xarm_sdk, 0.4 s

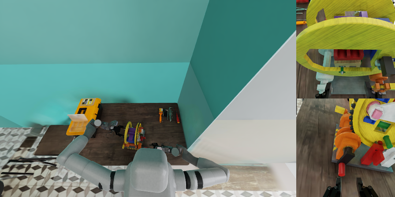R 277 -10 66, 26 85 -45, 94 -11 32, 29. L 398 250 150, -6 -80 -59, -99 10 -4, 63. Camera -48 -1 1192, 64 1 -77, 0 -100 -1
right.set_servo_cartesian([277.3, -10.2, 65.8, 144.8, -56.3, 113.5])
right.set_gripper_position(347)
left.set_servo_cartesian([397.8, 249.9, 150.4, -176.2, -53.5, -99.0])
left.set_gripper_position(759)

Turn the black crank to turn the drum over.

right.set_servo_cartesian([274.9, -1.2, 54.8, 150.8, -56.8, 107.4])
right.set_gripper_position(352)
left.set_servo_cartesian([397.8, 250.0, 150.4, -176.2, -53.5, -99.0])
left.set_gripper_position(757)
